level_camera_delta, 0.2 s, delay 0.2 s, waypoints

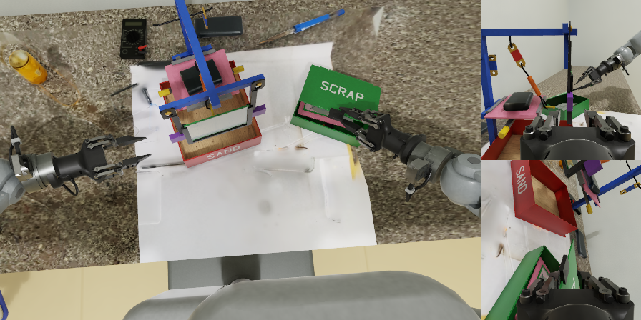R 246 897 335, -67 43 60, -1 -82 58, 30. L -205 804 226, 93 17 32, 33 -2 -94, 40. Camera 1044, 0 97 24, 100 0 0

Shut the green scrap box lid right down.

R491542482514495482501 L500500500500500500501
